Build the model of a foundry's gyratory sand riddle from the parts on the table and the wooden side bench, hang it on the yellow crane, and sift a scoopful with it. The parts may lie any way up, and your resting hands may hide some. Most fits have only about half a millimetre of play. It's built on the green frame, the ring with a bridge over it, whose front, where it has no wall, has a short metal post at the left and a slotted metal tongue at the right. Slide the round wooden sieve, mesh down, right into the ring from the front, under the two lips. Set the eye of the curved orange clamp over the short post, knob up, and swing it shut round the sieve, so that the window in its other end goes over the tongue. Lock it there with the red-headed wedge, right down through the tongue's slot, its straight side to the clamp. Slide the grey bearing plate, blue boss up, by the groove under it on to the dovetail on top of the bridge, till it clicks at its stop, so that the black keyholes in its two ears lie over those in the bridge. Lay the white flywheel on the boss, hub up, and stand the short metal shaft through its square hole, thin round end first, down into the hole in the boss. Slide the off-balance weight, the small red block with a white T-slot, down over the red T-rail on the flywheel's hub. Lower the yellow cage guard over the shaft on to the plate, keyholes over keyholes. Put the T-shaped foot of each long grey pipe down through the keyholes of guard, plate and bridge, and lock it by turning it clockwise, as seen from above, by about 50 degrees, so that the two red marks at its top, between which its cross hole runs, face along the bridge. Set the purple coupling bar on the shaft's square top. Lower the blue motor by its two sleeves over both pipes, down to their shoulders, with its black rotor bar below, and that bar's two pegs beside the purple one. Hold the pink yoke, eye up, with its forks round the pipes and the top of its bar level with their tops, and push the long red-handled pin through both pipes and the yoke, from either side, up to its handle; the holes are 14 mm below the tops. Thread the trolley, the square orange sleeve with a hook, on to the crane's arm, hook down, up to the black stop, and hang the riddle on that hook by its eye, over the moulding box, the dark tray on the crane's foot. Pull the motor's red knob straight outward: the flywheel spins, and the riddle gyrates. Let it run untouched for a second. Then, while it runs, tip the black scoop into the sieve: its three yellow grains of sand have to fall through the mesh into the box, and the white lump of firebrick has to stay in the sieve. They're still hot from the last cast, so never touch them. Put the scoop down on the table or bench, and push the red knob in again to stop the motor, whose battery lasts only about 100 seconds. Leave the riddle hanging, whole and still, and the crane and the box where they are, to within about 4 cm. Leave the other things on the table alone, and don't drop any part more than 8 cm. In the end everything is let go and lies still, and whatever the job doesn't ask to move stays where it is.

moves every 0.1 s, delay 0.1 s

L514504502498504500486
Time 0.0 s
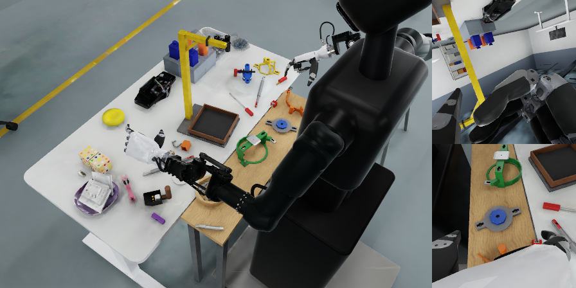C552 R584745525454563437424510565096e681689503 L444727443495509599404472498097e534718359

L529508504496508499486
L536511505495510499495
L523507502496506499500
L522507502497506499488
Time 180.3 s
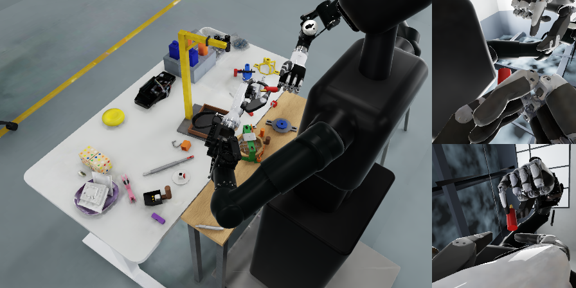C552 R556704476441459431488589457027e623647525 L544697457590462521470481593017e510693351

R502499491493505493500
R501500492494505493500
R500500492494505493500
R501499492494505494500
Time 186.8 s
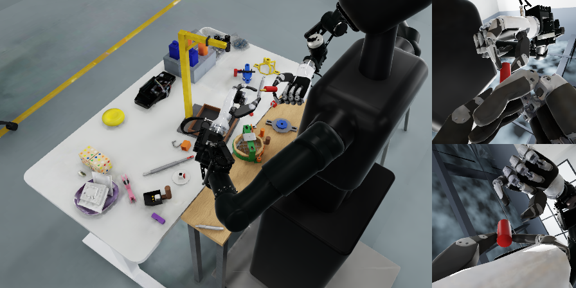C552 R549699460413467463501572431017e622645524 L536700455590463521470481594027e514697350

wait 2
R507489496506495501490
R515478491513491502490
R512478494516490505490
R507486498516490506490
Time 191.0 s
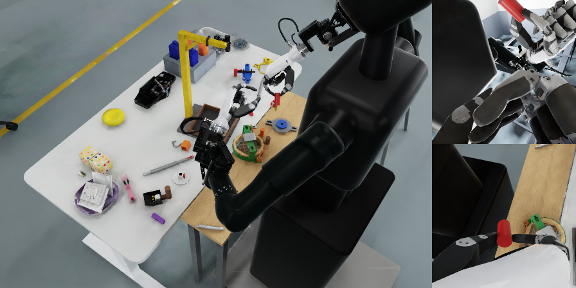C552 R555716471498578437405519526017e616617503 L536700455590462521470481593027e514697350

R499509503505492504490
R498508503505492504490
R497511505508488506490
R498509503505492504490e497510509
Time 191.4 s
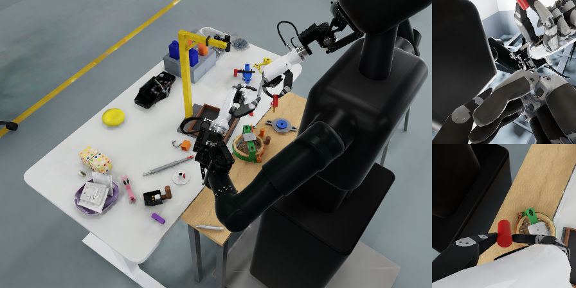C552 R554720473500584445401509513017e612619503 L536700455590462521470481593027e514697350

R498510503505492504490e499512513
R497511507507489505490
R498509505505492504490
R497510504505491504490e498512510
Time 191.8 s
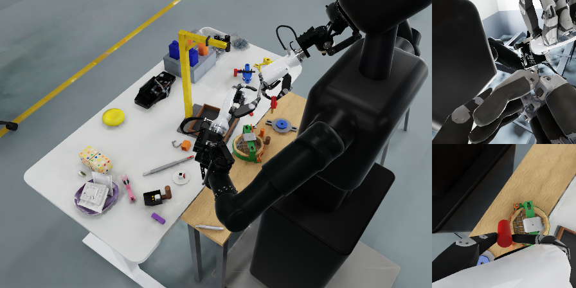C552 R554724475502588453400501499017e610623506 L536700455590462521470481593027e514697350

R497512505506488505490e499516514
R497510507504493503490
R497510506505492503490
R496512505507488505490e500515511
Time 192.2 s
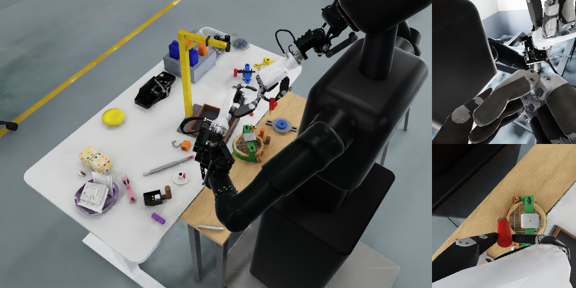C552 R553728476503592460401496485017e609628509 L536700455590462521470481593028e514697350

R497511504505490504490e504517515
R497512508504493503490
R495512507506490503490
R496512505506490503490e502515510
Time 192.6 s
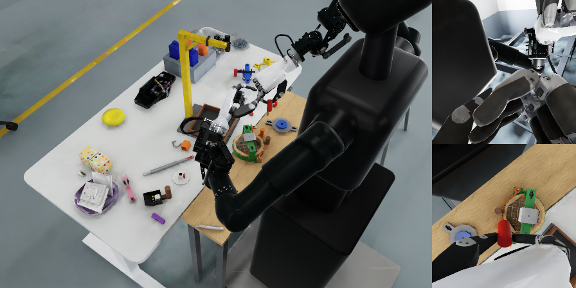C552 R551733478503595469405493469017e609633513 L536700455590462521470481593028e514697350

R496512505505490503490e506518514
R497514509505491503490
R496513507505491503490
R496513505505490502490e501515507
